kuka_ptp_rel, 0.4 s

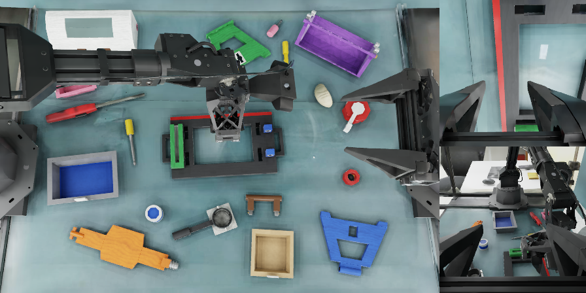R joints 0 -54 69 0 -15 -3, 8 -178 299, 2 100 0, 100 -2 2, 65. L joints 12 31 -8 -1 64 10, 111 -9 51, 1 -2 -100, -100 -6 -1, 43. Camera -155 2 783, 26 0 -97, 1 -100 0

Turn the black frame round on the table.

L: PTP_REL {A1 0.07, A2 1.44, A3 0.77, A4 -0.03, A5 -2.14, A6 0.10}
